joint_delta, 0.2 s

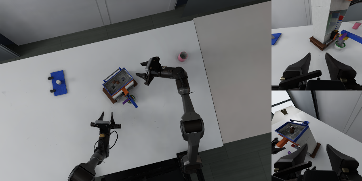R joints 0 124 -103 64 62 -79, 533 -154 187, 39 75 -53, 80 -56 -21, 61. L joints -48 108 -32 -35 -50 7, 352 77 71, 87 -26 -42, -29 -96 -1, 47. Camera 237 -64 1499, 15 -3 -99, -22 -98 0

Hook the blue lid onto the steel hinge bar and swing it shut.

R500500500500500500499 L587493530589482461500
